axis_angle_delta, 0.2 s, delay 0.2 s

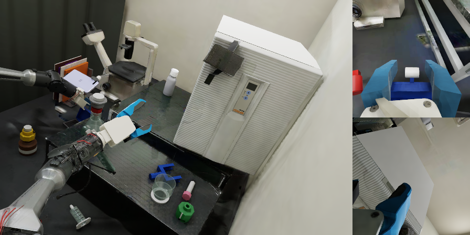R 375 -274 348, 99 -15 4, 11 82 56, 60. L 611 72 99, 76 -18 -62, -22 -98 1, 50. Camera -253 -536 786, 83 21 -51, 40 -87 29

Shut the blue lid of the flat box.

right position: 0.0 0.0 0.0; rotation: 0.61 0.38 0.70 0.1; gripper: 6.1
left position: -0.3 -0.1 -1.7; rotation: 0.36 0.93 -0.03 1.5; gripper: 4.6
